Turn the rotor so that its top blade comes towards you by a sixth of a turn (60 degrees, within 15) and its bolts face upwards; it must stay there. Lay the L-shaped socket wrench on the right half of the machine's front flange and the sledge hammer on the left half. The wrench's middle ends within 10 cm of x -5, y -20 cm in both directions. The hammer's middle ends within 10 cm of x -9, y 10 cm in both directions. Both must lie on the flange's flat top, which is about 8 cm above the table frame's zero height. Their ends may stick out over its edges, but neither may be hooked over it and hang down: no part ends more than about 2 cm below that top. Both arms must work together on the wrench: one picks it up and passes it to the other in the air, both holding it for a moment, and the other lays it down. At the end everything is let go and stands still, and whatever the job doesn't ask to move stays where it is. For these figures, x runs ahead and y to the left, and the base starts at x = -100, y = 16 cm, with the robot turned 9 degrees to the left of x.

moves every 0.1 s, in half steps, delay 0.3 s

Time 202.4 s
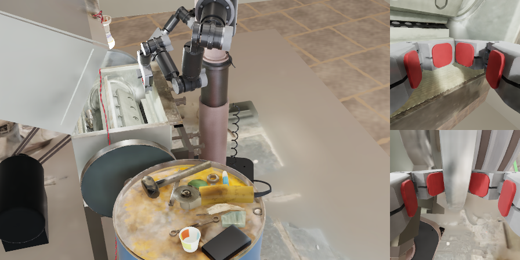C537 R413850847439578484475500597014e527775897 L431834788490580559475441577000e481772687 E524560

R508518503
R509520503
R506516502
R506516502499502502500
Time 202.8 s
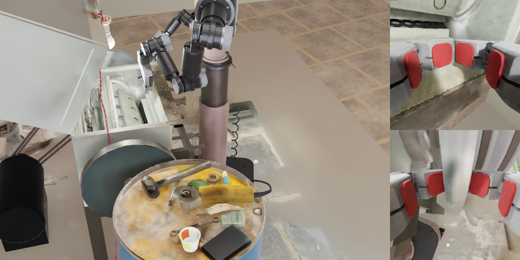C537 R414853848438577483475501597014e530775896 L431834788490580559475441577000e481772687 E524560

R506518502
R508520503
R504518501
R504518501499500502500
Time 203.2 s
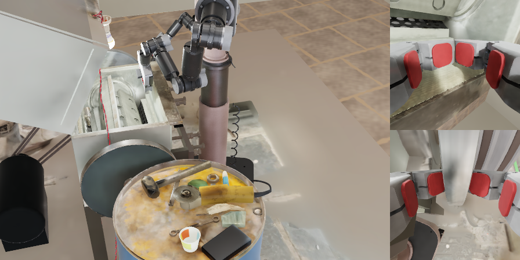C537 R415856848437576484475500597014e532775896 L431834789491580559475441577000e481772687 E524560

R504516501
R507518504
R504518501
R504518501499500502500
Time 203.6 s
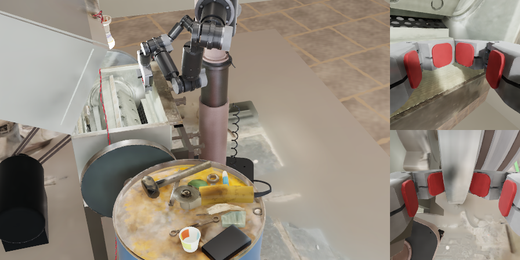C537 R416860848437576483475500597014e534775894 L431834789491580559475441577000e481772687 E524560

R504518501
R504518501
R502510501
R501510503499502502500
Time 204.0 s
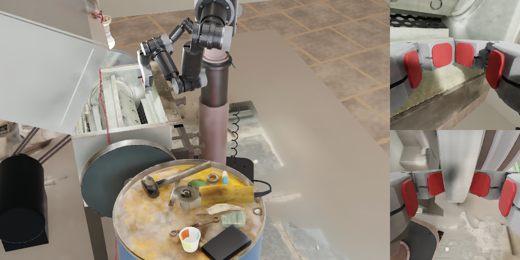C537 R416863848436575483474500597014e536775893 L431834789491580559475441577000e481772687 E524560

R501514503
R504512501
R503510499
R502512501
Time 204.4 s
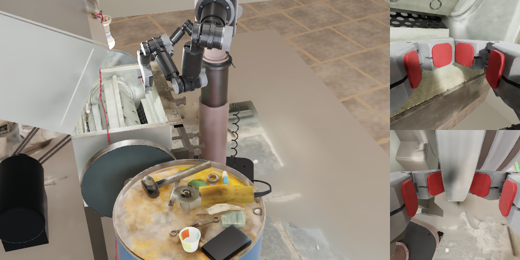C537 R416866848435574483475500597014e536776892 L431834789491580559475441577000e481772687 E524560

R500510500
R500506500
R502508501497500501500
R502508501
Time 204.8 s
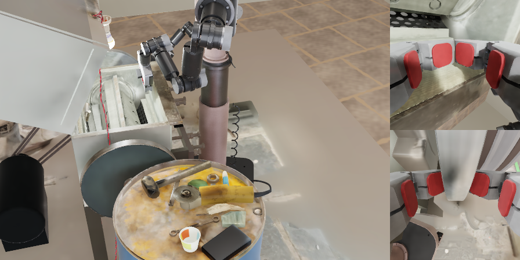C537 R416868848435574483475500597014e537776890 L431834789491580559475441577000e481772687 E524560

R503510503
R502508501
R500506500
R500506500
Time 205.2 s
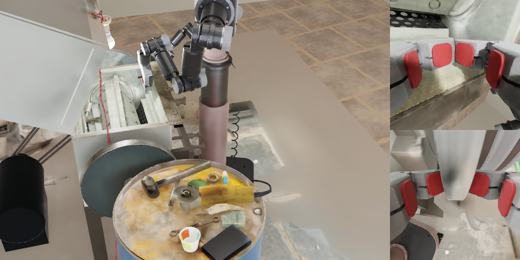C537 R416869848434573482475500597014e538776890 L431834789491580559475441577000e481772687 E524560

R502506501
R501506503
R500508500
R502508501499502502500
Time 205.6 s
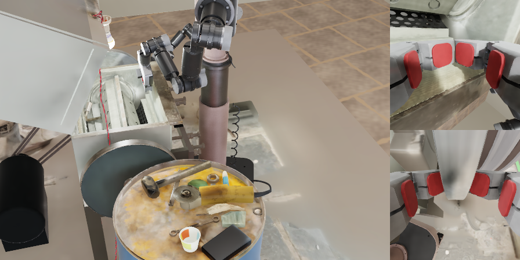C537 R416870848434573482475501597014e537776889 L431834789491580559475441577000e481772687 E524560

R502504501
R502506501
R500506500
R500506500
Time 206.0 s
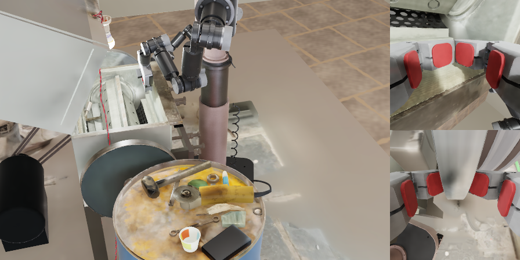C537 R416871848434573483475500597014e538777887 L431834789491580559475441577000e481772687 E524560

R502504501
R502504501
R502504501
hold
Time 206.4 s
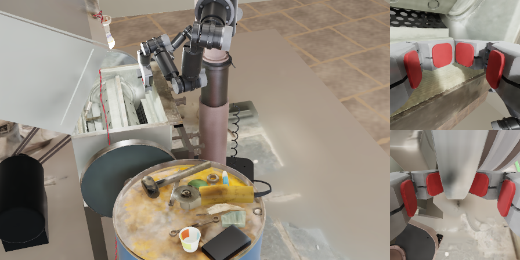C537 R416872848433573483475500597014e538777886 L431834789491580559475441577000e481772687 E524560

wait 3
R504500501500500500511
R506498502500500500511
R506496502498502499514
R506492502500500500517
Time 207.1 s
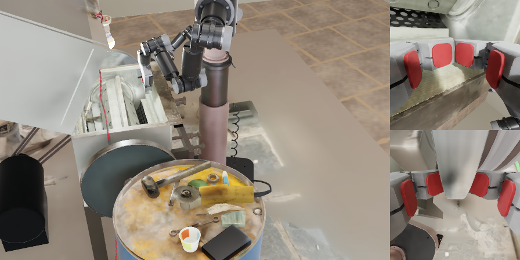C537 R416872848434573483475500597018e538777886 L431834789491580559475441577000e481772687 E524560

R508492503500500500519
R508494503500500500518
R504498499498502499516
R502500501498502499511
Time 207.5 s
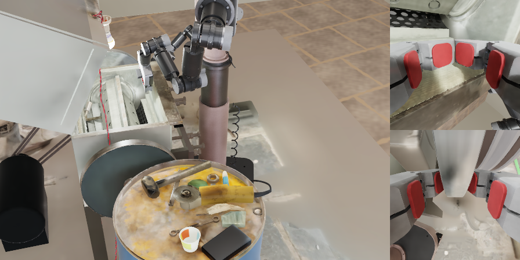C537 R417872849434573483475500597041e539777887 L431834788490580559475441577000e481772687 E524560

hold
hold
hold
hold
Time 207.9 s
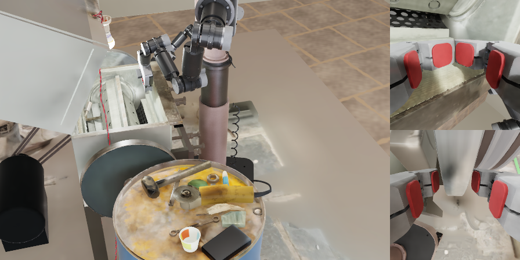C537 R418871849434573483475500597063e540776888 L431834788490580559475441577000e481772687 E524560

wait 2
R500490500
R503480499501500498500
R502454501502500494500
R500434500503498492500
R492428497502498494500
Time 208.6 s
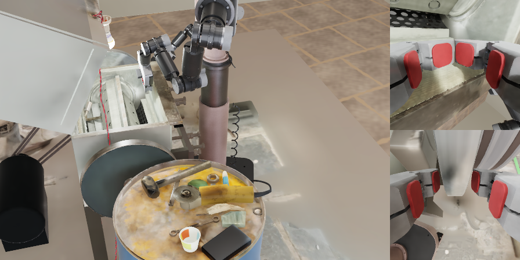C537 R418870849434573483475500597062e539776889 L431834788490580559475441577000e481772687 E524560

R489426496502500494500
R484428492500500494500
R475428492500500494500
R469432492502500494500
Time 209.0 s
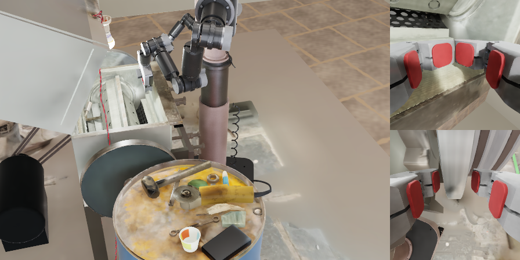C537 R418857850439577485475500597062e533775896 L431834789491580559475441577000e481772687 E524560

R462432487502498494500
R458436488502498494500
R452436486502500494500
R448442485502500494500
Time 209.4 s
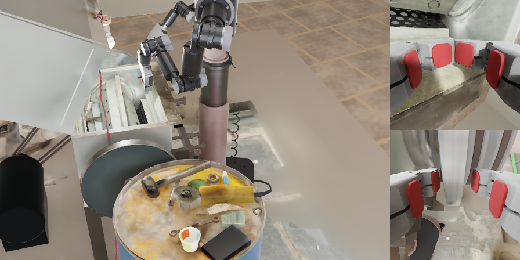C537 R414842849443581486475500597062e520774897 L431834789491580559475441577000e481772687 E524560

R444444483502500494500
R442452484502500494500
R436454483499500496500
R456470487501500496500
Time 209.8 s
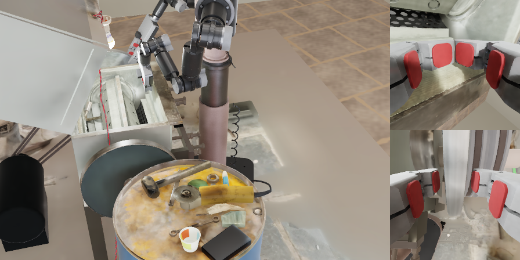C537 R404830845448584487475500597062e501770893 L431834789491580559475441577000e481772687 E524560

R477484494
R487492495
R489494496
R490494499501500498500
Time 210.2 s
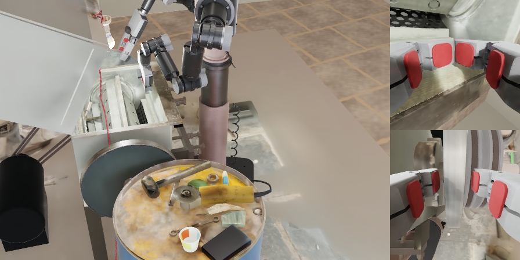C537 R394823843451586488475500597062e486763888 L431834788491580559475441577000e481772687 E524560

R490496499e484484505
R491494497e487486506
R492496499
R492496499
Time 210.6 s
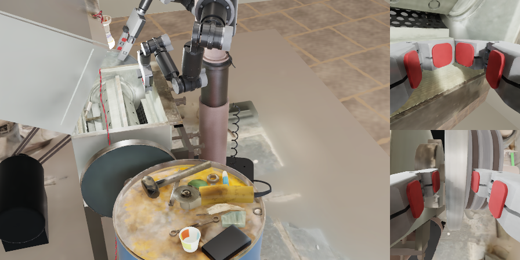C537 R392822842452587488475499597062e484761887 L431834788491580559475441577000e481772687 E524560

R494498500501500498500
R494498498
R496496499
R498498499500500500489
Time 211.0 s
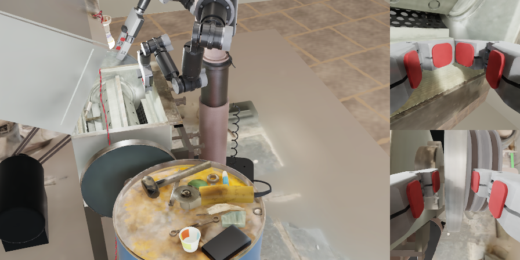C537 R390821842452587488475499597062e482759887 L431834788491580559475441577000e481772687 E524560

R500500500500500500489
hold
hold
hold
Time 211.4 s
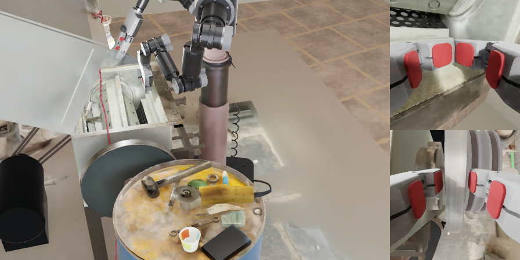C537 R389821841453587488475499597051e480758887 L431834789491580559475441577000e481772687 E524560

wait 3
R500500500500500500494
R500500500500500500494
hold
hold
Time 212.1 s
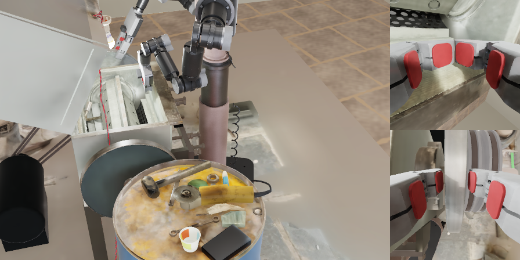C537 R389821841453587488475499597047e480758887 L431834789491580559475441577000e481772687 E524560

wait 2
R500500500500500500496
hold
R498500499500498500510
hold
R500502500500500500495
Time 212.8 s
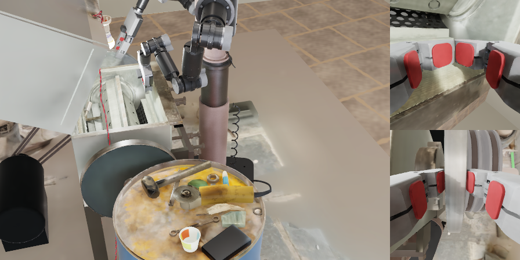C537 R389821841453587488475499597039e480758887 L431834788490580559475441577000e481772687 E524560

R498502499
R497504501500500500510
hold
R500502500500500500494
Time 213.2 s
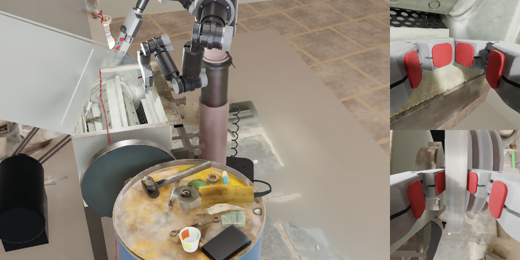C537 R389821841453587488475500597032e480758887 L431834788490580559475441577000e481772687 E524560

R498502499
R498504499500498500506
hold
R500504500
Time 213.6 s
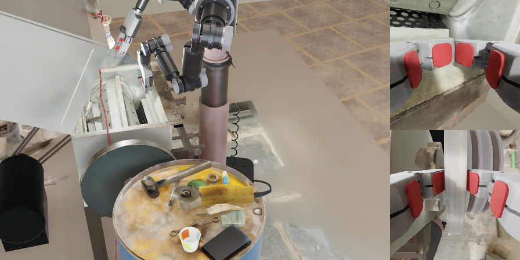C537 R388822841453587488475500597027e480758887 L431834788490580559475441577000e481772687 E524560

R499504502500500500496
R498502499
R498504499503498499505
R499504502502498501496
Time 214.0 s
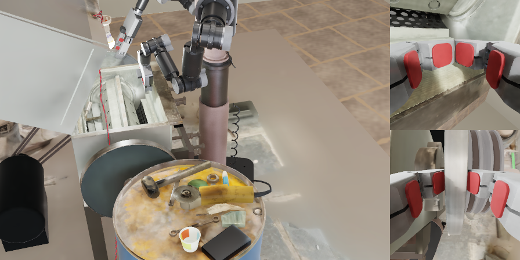C537 R388822841452587488475500597025e480758887 L431834788490580559475441577000e481772687 E524560

hold
R500502500
R499502502500498500506
R499502502500498500506
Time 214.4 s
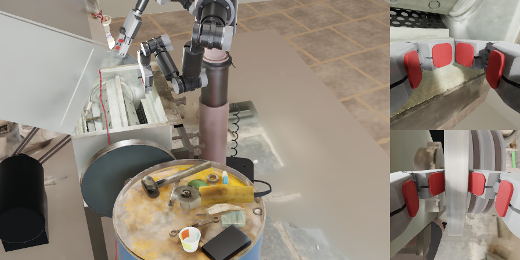C537 R388823840453587488476500597017e480758886 L431834788490580559475441577000e481772687 E524560

R499500502502498501506
hold
hold
R501500503
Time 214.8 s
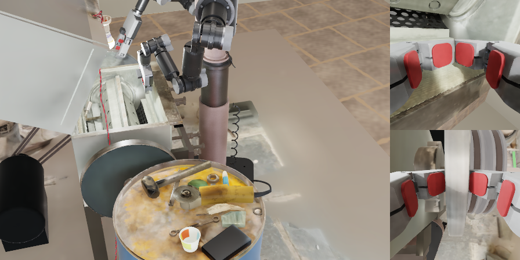C537 R388823840453587488476501597015e481759886 L431834788490580559475441577000e481772687 E524560

R501500503
R504502501
R506502502
R508502503
R508502503500498500505
R509504503500498500505
R511506506499500502505
R513506505499500502505
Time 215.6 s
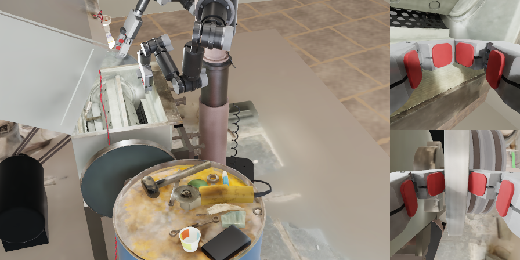C537 R388823841452587488476500597016e481759887 L431834788490580559475441577000e482772687 E524560

R515506505500500500506
R513506505500500500506
R513506505
R515508505501500503505
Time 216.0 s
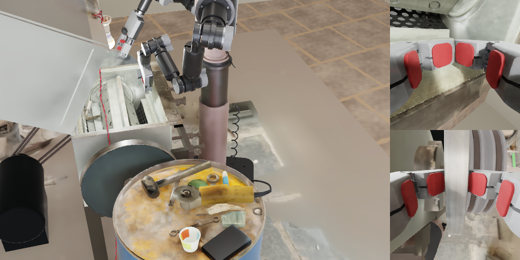C537 R390824841451586487475501597016e483761888 L431834788490580559475441577000e482772687 E524560

R514508507501500503505
R515508505
R513508505
R513508507499500502500
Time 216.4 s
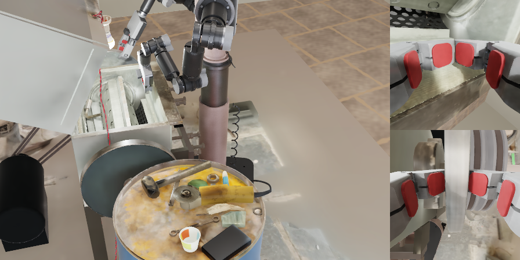C537 R392825842450586487475500597016e486763889 L431834788490580559475441577000e482772687 E524560

R514508507
R515510505
R513510505
R513508505499502502500
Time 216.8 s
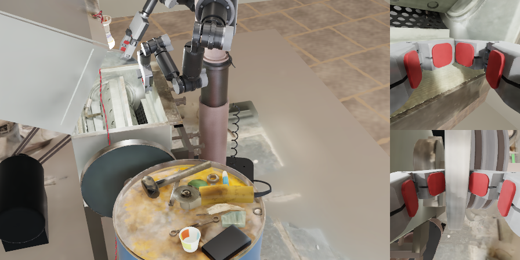C537 R395826842449585486474500597015e489764891 L431834788490580559475441577000e482772687 E524560

R515510505e526516498
R511508506
R509506505
R509506503
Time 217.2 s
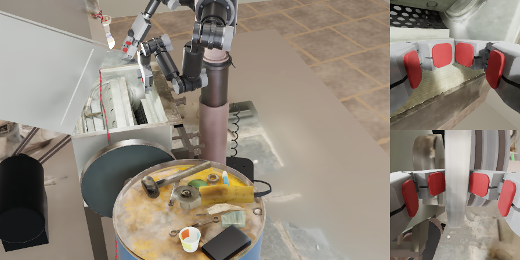C537 R397828843448584486474500597015e492766892 L431834788490580559475441577000e482772687 E524560

R508506503
R507506505499500502500
R509506503
R509508503
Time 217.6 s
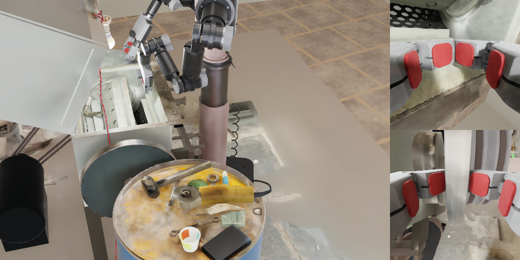C537 R398829843448584486475500597015e495768892 L431834788490580559475441577000e481772687 E524560

R508506503
R507506505
R505506504
R508504503e515508494
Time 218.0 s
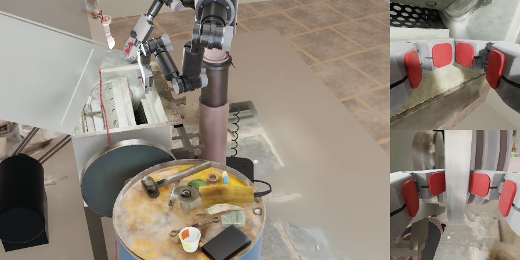C537 R399829843447584486474500597015e497769892 L431834788490580559475441577000e481772687 E524560

R508504503e515508494
R506506500
R506504502499502502500
R505504504
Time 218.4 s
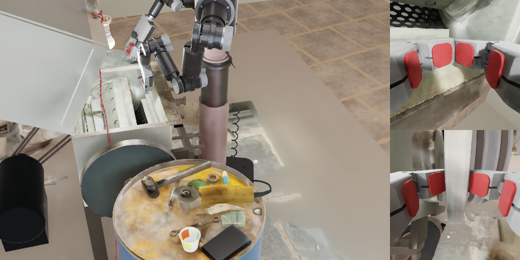C537 R400830844447584486474500597015e498769892 L431834788490580559475441577000e481772687 E524560

R506506502
R506506502
R505506504
R505504504
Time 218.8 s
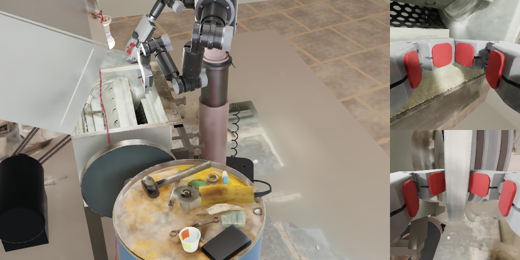C537 R401831844446583486475500597015e500770892 L431834788490580559475441577000e481772687 E524560

R506504502
R506504502
R506504502
R504504501
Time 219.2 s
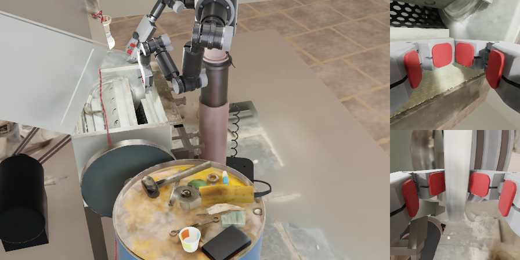C537 R402831844446583486475500597015e501770892 L431834788490580559475441577000e481772687 E524560

R503502503
R501502503
hold
hold
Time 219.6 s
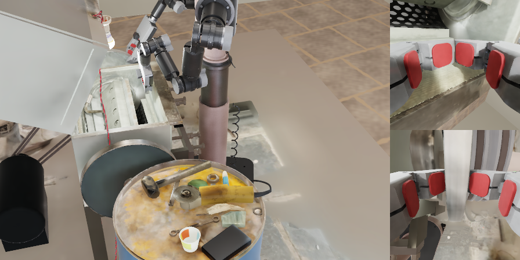C537 R402832844446583486475500597015e502771892 L431834788490580559475441577000e481772687 E524560

hold
R504502501
R506504502
R506504502499500502500
R506506502
R508510503
R509510503
R511510504
R511512504499502502500
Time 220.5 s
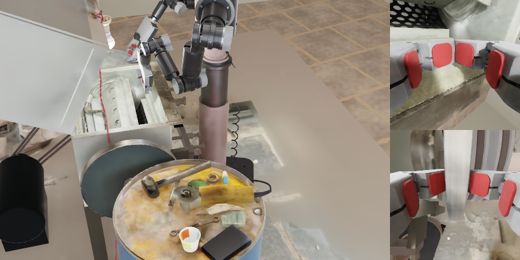C537 R403833844445582485474500597015e504771893 L431834788490580559475441577000e481772687 E524560

R511514504
R513514505
R511514504
R508508503
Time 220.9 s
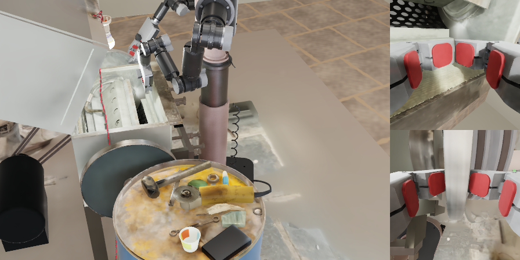C537 R404834845444582485475500597015e506772894 L431834788490580559475441577000e481772687 E524560

R508508503499500502500
R509510503
R509510503
R506508502
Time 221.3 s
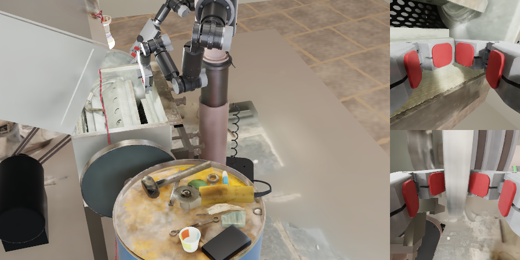C537 R407837846444582485475500597015e509773894 L431834788490580559475441577000e481772687 E524560

R506508502
R508508503
R506506502
R506506502499502502500
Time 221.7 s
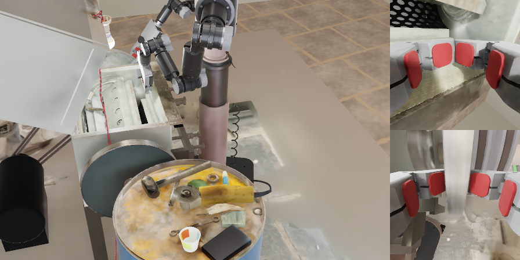C537 R407838846444581485475500597015e512773895 L431834788490580559475441577000e481772687 E524560

R506508502
R506508502
R505506504
R504506501
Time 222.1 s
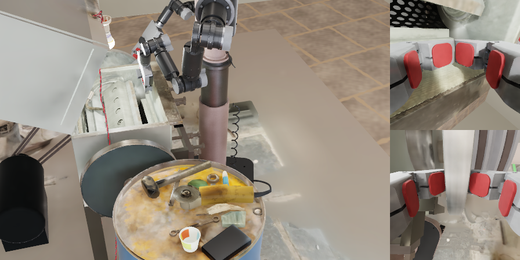C537 R408839846443581485475500597015e514774895 L431834788490580559475441577000e481772687 E524560

R504506501
R504506501
R504506501
R504504501
